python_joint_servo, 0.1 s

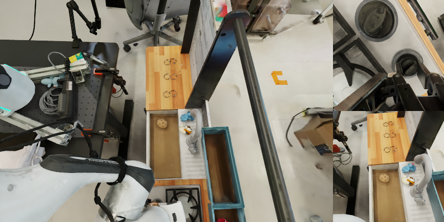R joints -46 65 15 -84 -26 147 -81, 567 -366 148, -1 -1 -100, -89 46 0, 29. Camera 592 -215 849, -3 33 -94, 100 8 0
arm.servo_j([-0.798, 1.143, 0.258, -1.465, -0.447, 2.557, -1.405])
arm.gripper.move(0.029)

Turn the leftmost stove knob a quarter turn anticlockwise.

arm.servo_j([-0.814, 1.146, 0.272, -1.464, -0.450, 2.556, -1.450])
arm.gripper.move(0.000)
